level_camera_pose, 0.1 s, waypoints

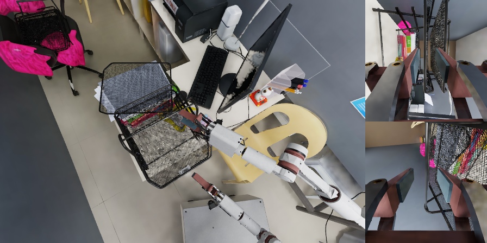R 50 481 165, -78 29 56, 17 95 -26, 40. L 111 618 -29, -76 -4 64, 2 -100 -4, 26. Base. Head 20 38. Camera 796, 9 95 30, 100 -9 0
R512620291422529556517595474040 L528655243424496564502400496026 B500500500 E500500

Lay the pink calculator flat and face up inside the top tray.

R512620291423530556517595473040 L528654242423497564501400496027 E499500
